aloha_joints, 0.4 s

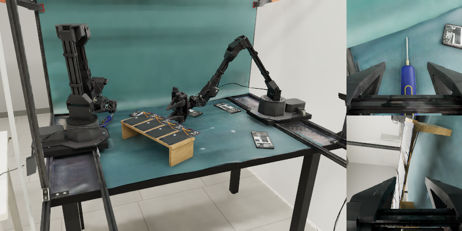R joints -17 36 26 -37 -62 98, 42 88 88, -28 96 -9, 19 -4 -98, 44. L joints 59 -5 86 -5 -53 2, 232 344 76, 79 -39 -47, -45 -90 -1, 61. Camera -1128 477 553, 88 -31 -36, -33 -94 1
[1.027, -0.096, 1.503, -0.090, -0.917, 0.035, 0.99, -0.291, 0.628, 0.453, -0.639, -1.081, 1.703, 0.71]

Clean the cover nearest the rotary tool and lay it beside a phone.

[1.027, -0.091, 1.505, -0.092, -0.920, 0.034, 0.99, -0.328, 0.666, 0.373, -0.662, -1.107, 1.834, 0.64]
